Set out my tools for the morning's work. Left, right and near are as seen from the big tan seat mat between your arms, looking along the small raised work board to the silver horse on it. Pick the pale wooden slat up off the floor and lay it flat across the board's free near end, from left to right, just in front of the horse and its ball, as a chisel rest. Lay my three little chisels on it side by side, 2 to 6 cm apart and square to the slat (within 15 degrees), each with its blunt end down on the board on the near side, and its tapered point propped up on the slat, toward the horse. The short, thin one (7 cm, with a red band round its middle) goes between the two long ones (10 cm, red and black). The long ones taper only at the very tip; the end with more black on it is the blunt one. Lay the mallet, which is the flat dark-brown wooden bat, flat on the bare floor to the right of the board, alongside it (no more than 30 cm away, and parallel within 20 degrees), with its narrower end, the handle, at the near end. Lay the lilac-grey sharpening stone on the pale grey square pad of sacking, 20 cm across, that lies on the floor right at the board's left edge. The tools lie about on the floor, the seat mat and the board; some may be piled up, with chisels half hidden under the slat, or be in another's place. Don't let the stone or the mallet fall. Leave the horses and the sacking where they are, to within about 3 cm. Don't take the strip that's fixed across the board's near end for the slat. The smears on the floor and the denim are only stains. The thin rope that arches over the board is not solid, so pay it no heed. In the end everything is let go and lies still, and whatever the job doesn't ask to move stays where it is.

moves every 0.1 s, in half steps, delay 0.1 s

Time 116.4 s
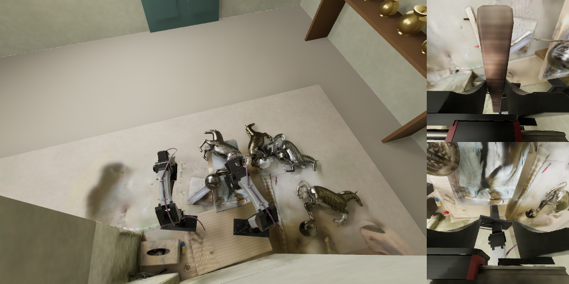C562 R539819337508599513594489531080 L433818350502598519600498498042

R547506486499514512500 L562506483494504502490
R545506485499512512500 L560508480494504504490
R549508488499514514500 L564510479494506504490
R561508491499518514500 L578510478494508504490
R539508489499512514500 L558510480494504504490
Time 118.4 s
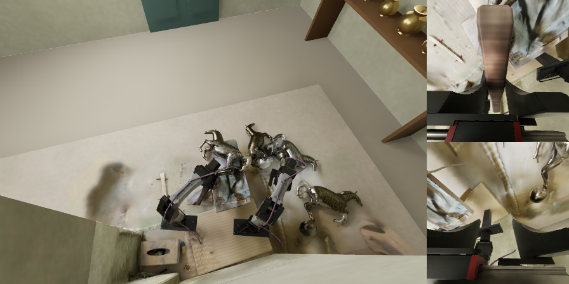C562 R595824340509599511594495466080 L490819340513598515588496453042

R476494520509494511500 L566520503504520504490
R478494520509494511500 L562526505506518504490
R479496518509494511500 L572532505508522503490
R477496518509494511500 L586540503508526503490
R477498518509494511500 L562534501504520506490
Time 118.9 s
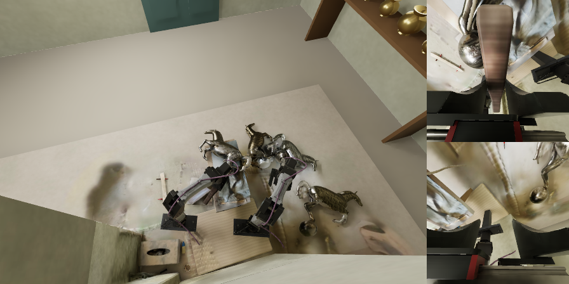C562 R595823340509599512594495466080 L504824339516597515581495441042

R477498518509494511500 L558540502506520506490
R477498516507494511500 L566546507508522503490
R475498516507494513500 L578556506508526503490
R475498516507494511500 L554546502506520506490
R475496516507494511500 L554550502506520506490
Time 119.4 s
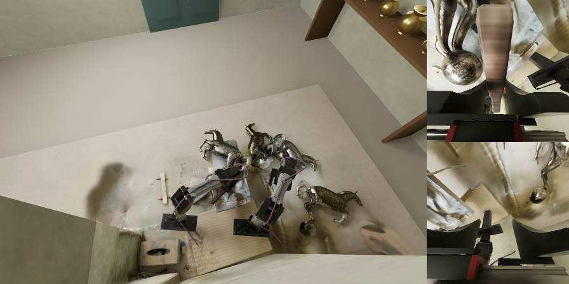C562 R595823340510599512594495466080 L515832339518597514573496432042

R477496516507494511500 L562552505508522505490
R477496516507494511500 L576562504510524503490
R477496516507494511500 L552554500508520507490
R477496516507494511500 L540556499508518507490
R477496516507494511500 L536556505508516505490
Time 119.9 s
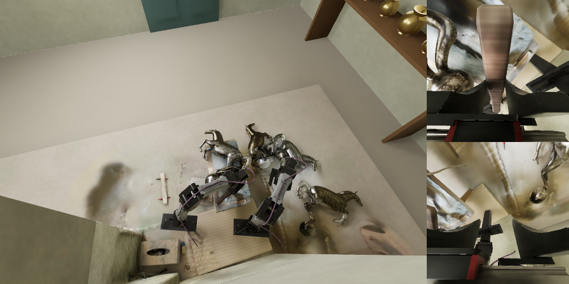C562 R595823340510599512594495466080 L525840339520597514566497425042

R477496516507494511500 L536558505508516505490
R479498512507496511500 L526560498505516508490
R483500509505496508500 L518550497505512508490
R488500505504498506500 L512546497506510506490
R490500503 L506544496506508506490
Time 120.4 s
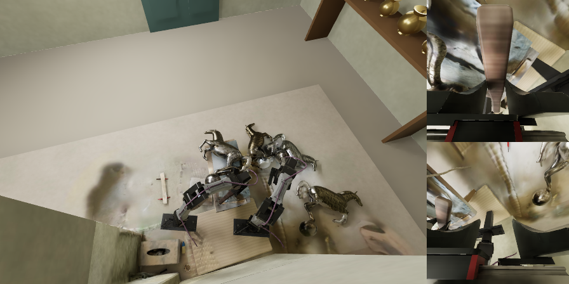C562 R594823342506599515594500466080 L531847340523596515562497422042

R492500501 L500546496503508508490
R492500501 L493554491501508512490
R494500502 L489560489501508514490
R494500502 L487560487501508514490
R494500502 L485558487501506512490
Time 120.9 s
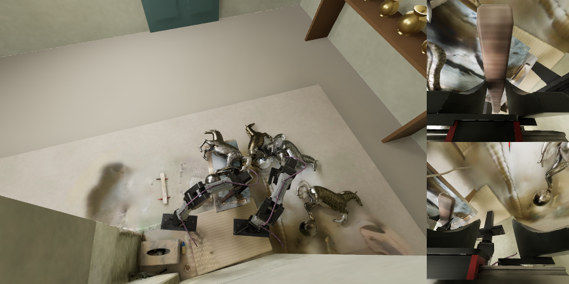C562 R593823342505599516594500467080 L533849341525596516561497421042

R494500500 L487550487501506512490
R494500500 L487544487501506512490
R494500500 L489540487501506512490
R494500500 L487540487501506512490
R494500500 L489540487501506512490
R496500500 L489540487501506512490
R496500500 L489540487501506512490
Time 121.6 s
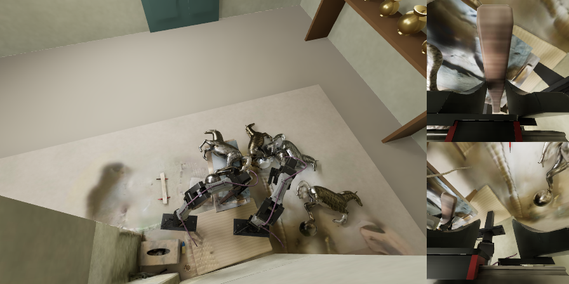C562 R593823342505599516594501467080 L532850341525595516561497421042

L489540487501506512490
L489540487501506512490
L487534489501504512490
L490520495501502508490
L496504502
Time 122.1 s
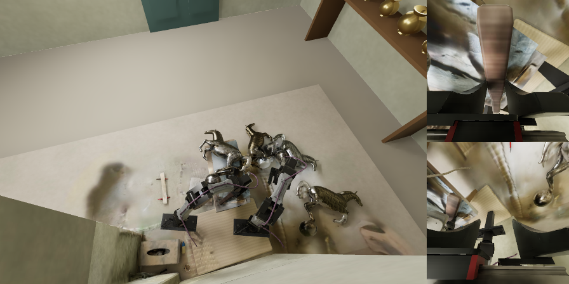C562 R593823342504599516594501467080 L531856339520597515559500419042

L500500504
hold
hold
L500502502500500500520
L500506502500500500520
L500502502500500500518
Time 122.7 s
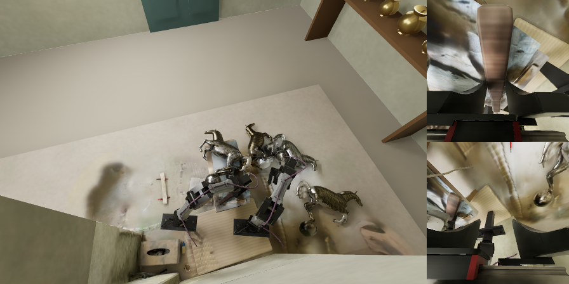C562 R593823343504599516594501467080 L531855339520597516559501419060

L498500500
L498470500500496502500
L496440500498490502500
L506434504500490498500
L505418510503490490500
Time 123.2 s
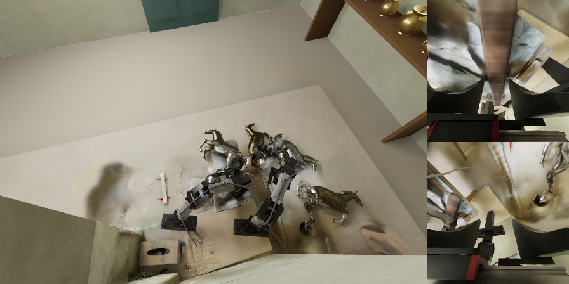C562 R593823343504599516594501467080 L528853338515598513560502420061

L489404509505490488500
L475390508505490486500
L489402513507492485500
L477412514505494486500
L459420515505494490500
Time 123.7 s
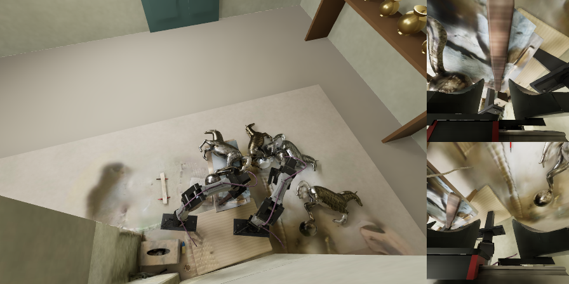C562 R593823343504599516594501467080 L524841336515598514560502420061

L445414512503496490500
L455426511505498490500
L445436506503498492500
L432448501
L418446500
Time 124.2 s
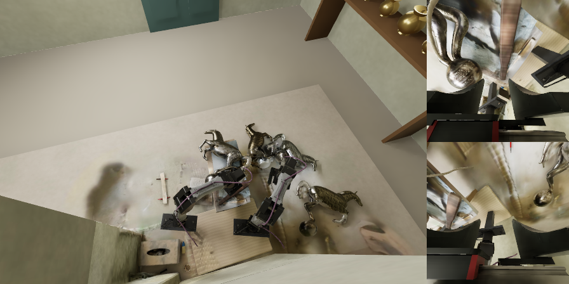C562 R593823342504599516594501467080 L514828338517597516562502421061

L440452501
R478502496 L438462503498494494500
R456506497500504498500 L426474500494490496500
R440510493500508498500 L408478501492484497500
R458508495500512498500 L432478501494488496500
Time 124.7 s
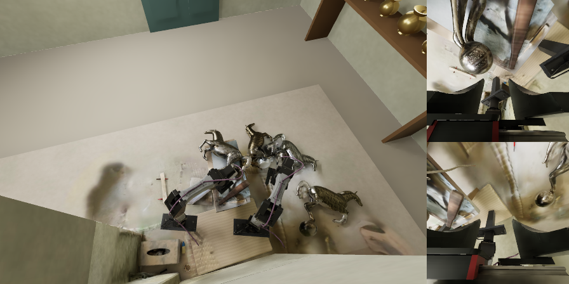C562 R586823342503599516595502470080 L499822340515597517566502425061

R456510497500516496500 L436490501496486496500
R444514498500518494500 L430506503494482496500
R428516495502520494500 L413516505492476497500
R450512496502520494500 L435508505494482496500
R454514498503528492500 L441514506496482494500
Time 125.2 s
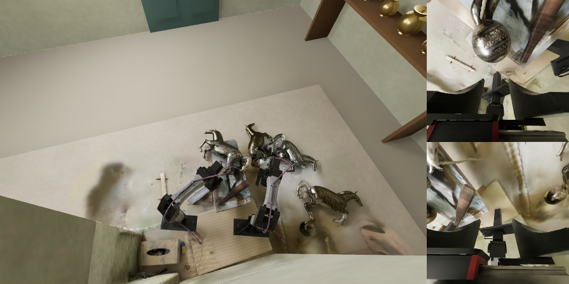C562 R572825341504599517594502466080 L484823342512598516576502435061

R448520500503534490500 L437522507496480494500
R436522497505538490500 L423530508494474496500
R458516499505536490500 L443520506496480496500
R458512501507538490500 L448522504496482494500
R452514502507538490500 L443528508498482494500
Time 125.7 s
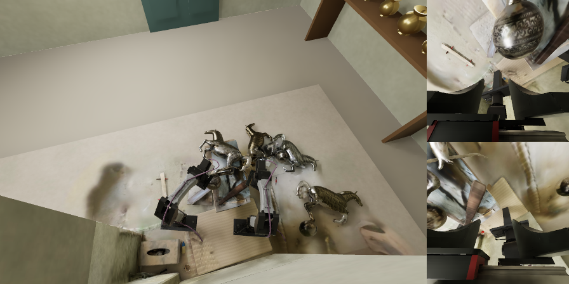C562 R559828339509598517589500455080 L472830344509598516584501446061

R438516501507538490500 L429536509496478496500
R458514503507534490500 L448526504496484496500
R462516505509538491500 L450528504498486494500
R460520505509540489500 L447534510500486494500
R448524504509540489500 L433542509498484496500
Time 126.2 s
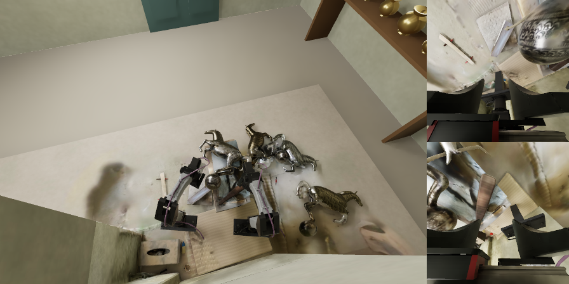C562 R545830338514597518583499444080 L459837348507598516591500459061

R465522507509536491500 L452530504496490496500
R473530508507540488500 L452536502496492496500
R477534510509542487500 L449548506496492496500
R469540512511542487500 L439560505492490495500
R481534513509538489500 L456546499492494495500
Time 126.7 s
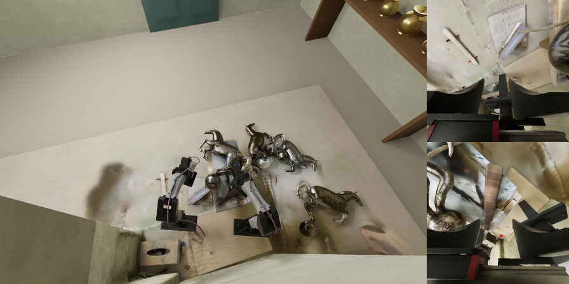C562 R535833337520596519572499430080 L447846351505598518595501468061

R495544514509532489500 L456546501494494496500
R503558514509526489500 L451548506496494494500
R503570510507522488500 L441558506494490494500
R508556507503516488500 L458548497492494493500
R512534505501512490500 L460546499494496494500
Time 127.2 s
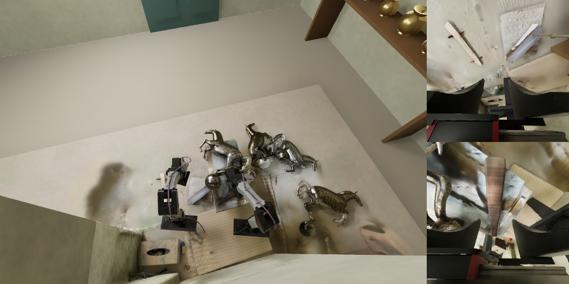C562 R531842338524595520562501422080 L436855354503599516597501474061

R514518507503510490500 L456550505496494494500
R513514509503506490500 L443558506496490494500
R513514509503506490500 L458546497494494494500
R511514509503504490500 L460546497494494494500
R512514507503504490500 L456550505496494494500
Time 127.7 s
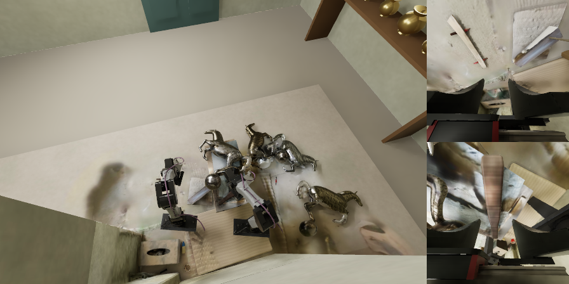C562 R531843338525595519560501420080 L426864357502599516598501479061

R512514507503504490500 L443558510496490494500
R513514509503504490500 L455540511498492494500
R513514509503504492500 L454534523504492494500
R513514509501504492500 L447536534508490497500
R514514507501504490500 L437548533506488496500
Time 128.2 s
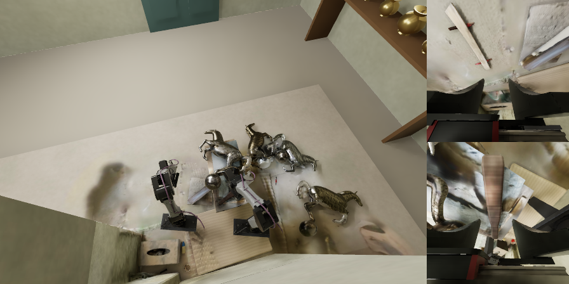C562 R531843338525595520560501420080 L416876358501599513599501485061

R514514507501504492500 L452538522502490494500
R514512507501504492500 L454540523502486496500
R514512507501504492500 L450546528506482496500
R514512507501504492500 L442560528504476496500
R514512507501504492500 L457546515502478496500
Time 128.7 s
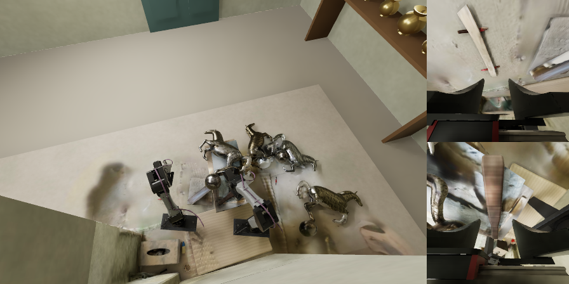C562 R531843338525595520560501420080 L405887361500599513600501494061

R514512507501504492500 L461548515502474496500
R514512507503504492500 L458550519504468498500
R510508505502502494500 L454556519504464500500
R508504503 L465544507502468498500
R506502504 L476538504500474498500
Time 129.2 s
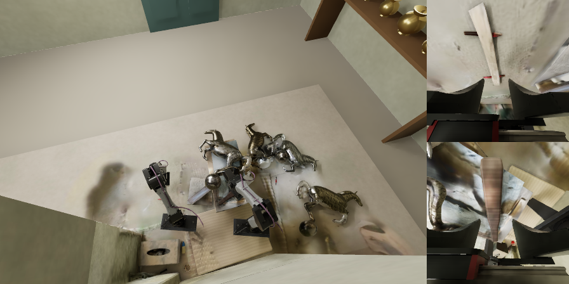C562 R532844338527594520560499420080 L399898363498599514600501508061

R504502502 L479532508502480500500
L481532509502484500500
R502502502 L486528503502486498500
R504502502 L486524503502486498500
R504502502 L486522503502486500500
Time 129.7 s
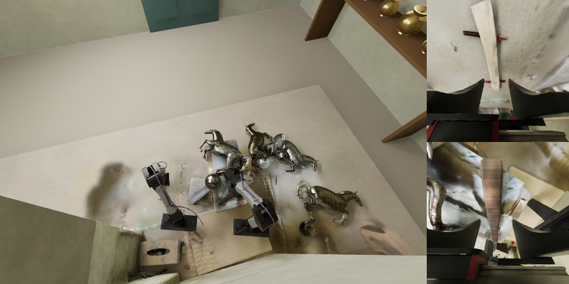C562 R532844338528594520560499420080 L398904364498599514599500514061

R504502502 L484520505502488500500
R502502502 L486520505502488500500
L486520505502488498500
L486514503502488498500
L486508503502490498500
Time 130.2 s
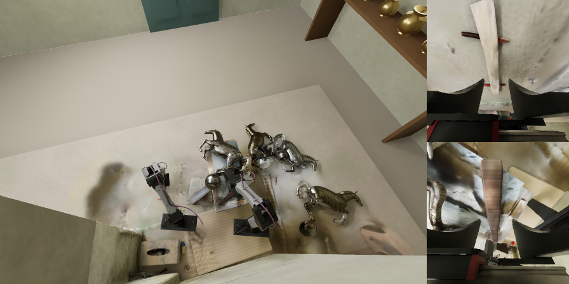C562 R533844338528594520560499420080 L398907364497599514599500516061

L488504505502490500500
L488504505502492500500
L488504505502492500500
L488504503502492498500
L488504503502492498500
L490504505502492498500
L488504505502492500500
L488504503502492500500
L488504503502492500500
L490504501500492498500
L490504501500492498500
L490504501500492498500
L492504501500492498500
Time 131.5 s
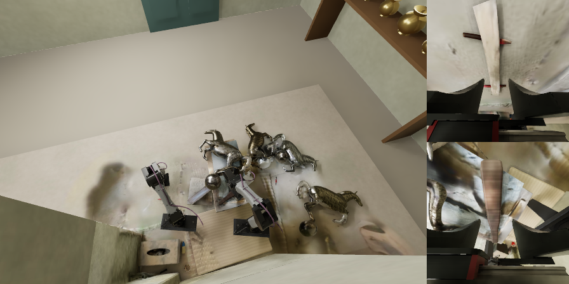C562 R533845338528594520560499420080 L397907364497599515599501516061

L492504499500492498500
L492506499500492498500
L492504499500492498500
L492504499500492498500
L492504499500492498500
L492504499500492498500
L492504499500492498500
L492504499500492498500
L494502498
L498502500
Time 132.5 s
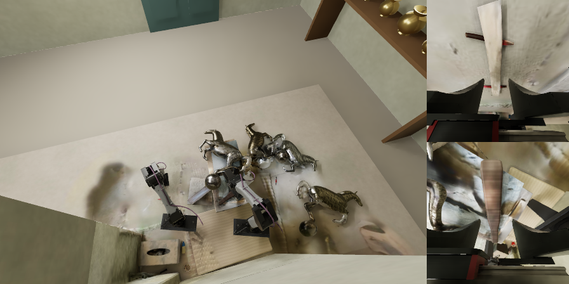C562 R533845338528594520560499420080 L396908364496599515598501520061

hold
hold
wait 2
R500516502 L498514498
R498530504 L496524498500502500500
R500536500 L496528496
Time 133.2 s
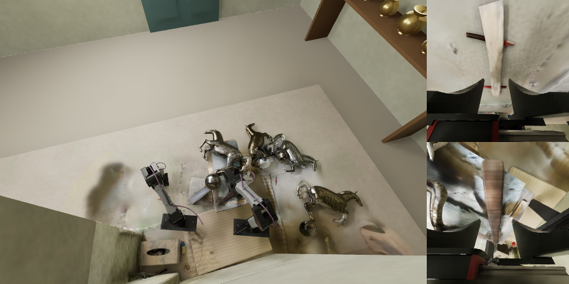C562 R532847339528594521560501420080 L396910364497599514598500520061

R500530498 L494524500
R500522500 L492518505
R500518500 L491514507
R502518498 L494512506
R502516498 L496514504
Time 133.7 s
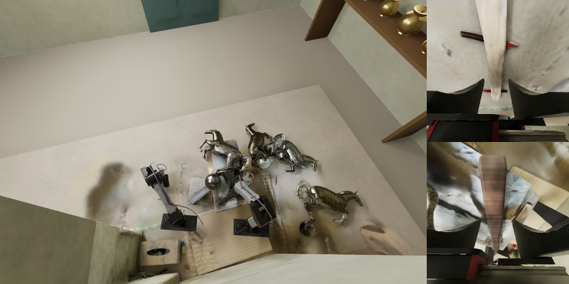C562 R532852339528594521560500420080 L396914364497599513598500521061

R500516498 L496514504
R500516498 L496514504
R500510498 L496508504
R502504498 L496504504
L496500506
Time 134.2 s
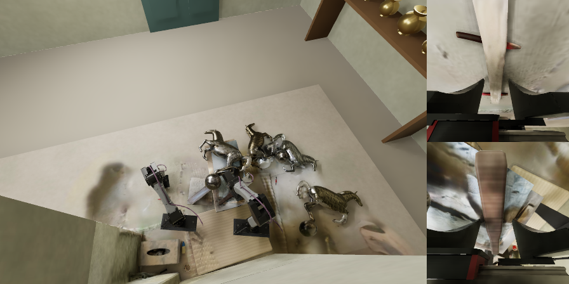C562 R532855339528594520560499420080 L396916363497599513598500521061

L496500504
L496500504
L496500504
R500500500500500500460 L496500504502504502460
R498500500500500500460 L496500504502504502460
R500500500500500500460 L496500504502504502460
R502500498498500498460 L496500504502504500468
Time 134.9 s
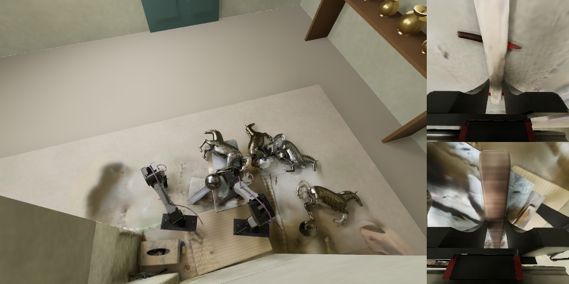C562 R532855339528594521560500420042 L396916363497599513598500521032

R502500498498500498460 L496500504502504500468
R502500498498500498460 L496500504502504500468
hold
hold
hold
hold
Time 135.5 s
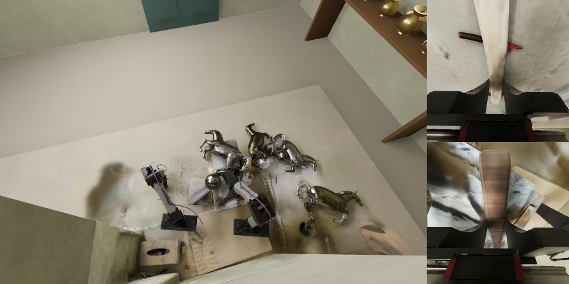C562 R532855339528594521560500420042 L395916364497599514598500520032

hold
hold
hold
hold
R500468500498496500490 L502466502500506500490
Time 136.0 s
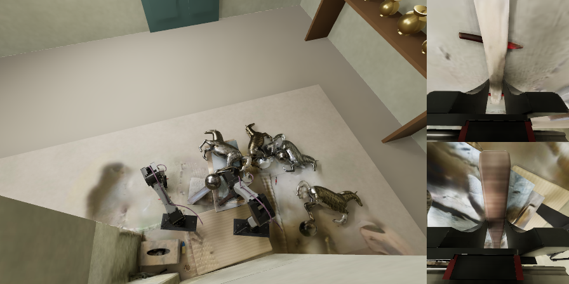C562 R532855339528594521560500420042 L395916364497599514598501519032

R500438500498490500490 L504432502500514500490
R513412513500476506490 L518390499500524502490
R519394540509462515490 L532354506504534504490
R533408543511458515490 L537360513508534505490
R540432533507454513490 L547382512508536505490
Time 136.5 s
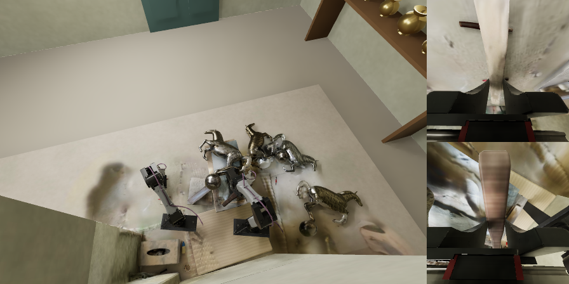C562 R539844339527594518567495426042 L398899361499599511600500507032

R542452523501454510490 L558406498504534502490
R529458520503460510490 L551432490500526500490
R534462529507464511490 L549432492500524500490
R543464539509468511490 L549424492502524502490
R558466549511472509490 L557412490502528502490
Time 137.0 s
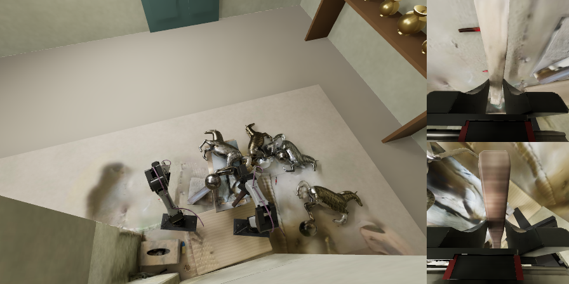C562 R550842340522596516578492438042 L406886360501600510600500491032

R541466545513474509490 L546426498504522502490
R542472549514476507490 L544428495506522502490
R548478554514480507490 L551428486502522500490
R560484559512484507490 L562420481500526500490
R544482550512484505490 L549434492504522500490
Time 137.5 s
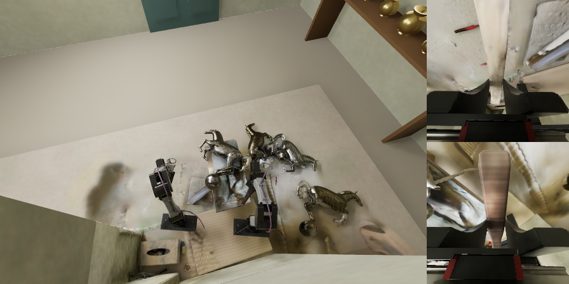C562 R564843346519597518582494443042 L415872358502600509597500476032

R542490551512482505490 L549436490506522500490
R546496556514482505490 L556434480502522500490
R557502563514482505490 L566426477502524500490
R544496552512482505490 L553440486504520500490
R538504553512480505490 L551442486504518500490
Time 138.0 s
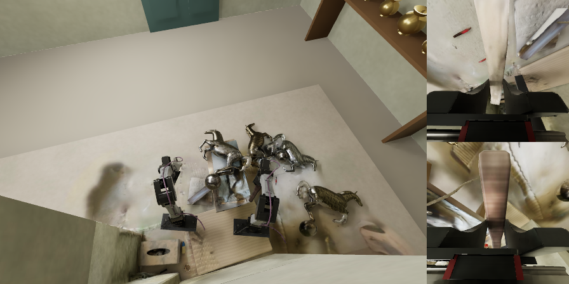C562 R575848351517597517584495446042 L424859357504600509593500463032

R540514557514478505490 L558440480502518500490
R546526560514476505490 L565428483504522500490
R534514549512480505490 L550436496510516501490
R528518548514476505490 L550434500510512501490
R530526556516474503490 L554430496510512501490
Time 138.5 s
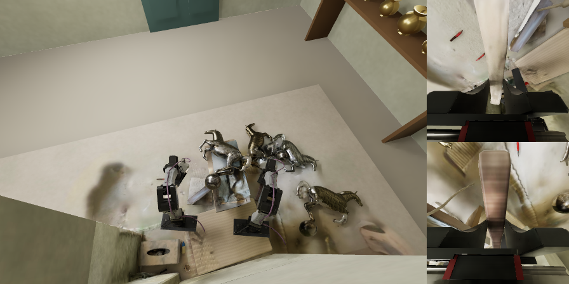C562 R583857355514597518588496453042 L434850352505600506587498451032

R534540559514472503490 L567422493510514501490
R523530544510476505490 L552434500512510501490
R519530544512472505490 L552436498510508499490
R518534552516468505490 L557436488508508499490
R518548552516466505490 L567428485508512499490
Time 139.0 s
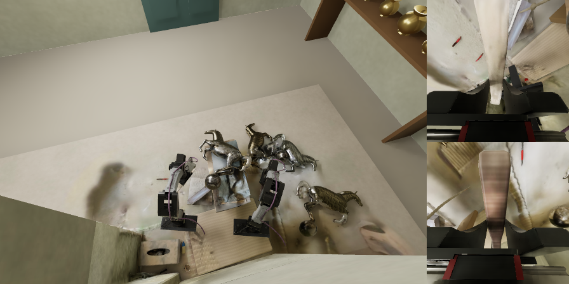C562 R588869360510597520594497465042 L445839350506600504581498441032

R511536541512470505490 L555438492510508499490
R503532536514468505490 L555438492510506499490
R501534538516466505490 L559438484508506499490
R497546534516462505490 L570430481510510499490
R492538519510468507490 L553440488510506499490
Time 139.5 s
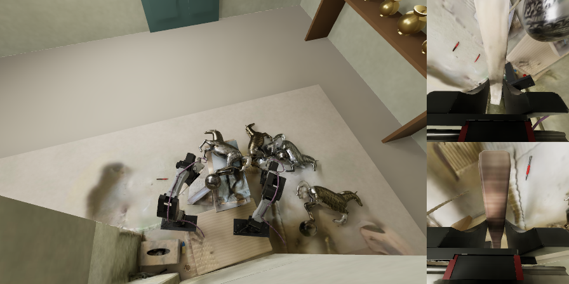C562 R590881363506597524598499481042 L457829347507600504574497433032

R487540515510468507490 L557448486510504499490
R485544515510466507490 L563452483508504499490
R483554515510464507490 L576450478508508501490
R481542509507468509490 L558460482506504500490
R479540508510468507490 L560476482504502500490
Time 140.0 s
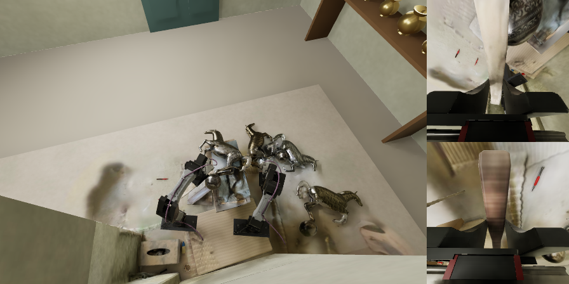C562 R589893364501597525600500498042 L471820344510599507567498426032

R481542517512466507490 L568488481502502502490
R481552517512462507490 L580490476502504502490
R479542510509468509490 L562490481
R483540517512470507490 L561496485504498502490
R486540525514472507490 L567504485504500502490
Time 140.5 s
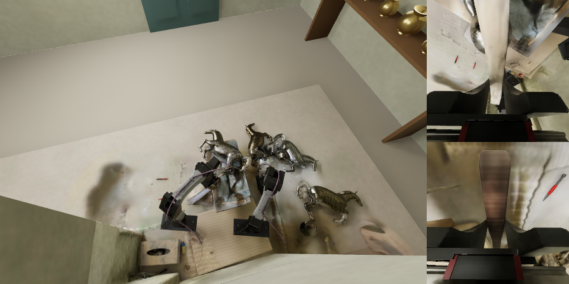C562 R588904363496596527599500514042 L484820341510599505563498422032

R484552523514472507490 L581510484504502500490
R486540525512476507490 L563508487
R491526535514482505490 L561510489506500500490
R499518544518486505490 L567512489506502500490
R500522546518488505490 L581518488506504500490
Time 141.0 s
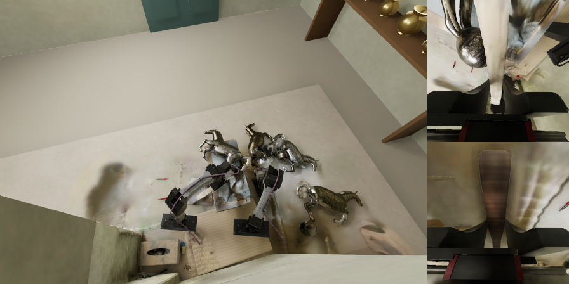C562 R586915361492596526597501524042 L499824338510599504559497419032

R497518538514490505490 L561514489
R494508532512492505490 L557522492506506500490
R494506530512492505490 L560528497508512499490
R496506530512492505490 L572538500508518499490
R496506530512494505490 L552530496506516500490
